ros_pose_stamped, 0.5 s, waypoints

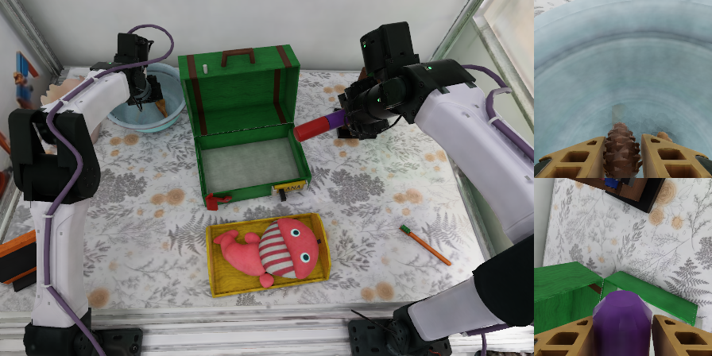R 408 -214 217, 52 4 -85, -79 -35 -50, 33. L 621 282 49, 59 19 -79, 25 -97 -4, 21. Camera -5 1 702, 48 -7 -88, -4 -100 6
right_pose: {position: {x: 0.4083, y: -0.2143, z: 0.2167}, orientation: {x: -0.795, y: 0.543, z: -0.211, w: 0.170}}
right_gripper: {position: 0.0328}
left_pose: {position: {x: 0.6214, y: 0.2822, z: 0.0493}, orientation: {x: -0.938, y: -0.114, z: -0.321, w: 0.060}}
left_gripper: {position: 0.0213}

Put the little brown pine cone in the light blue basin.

right_pose: {position: {x: 0.4086, y: -0.2146, z: 0.2166}, orientation: {x: -0.795, y: 0.543, z: -0.212, w: 0.170}}
right_gripper: {position: 0.0000}
left_pose: {position: {x: 0.6161, y: 0.2816, z: 0.0204}, orientation: {x: -0.945, y: -0.101, z: -0.307, w: 0.058}}
left_gripper: {position: 0.0159}
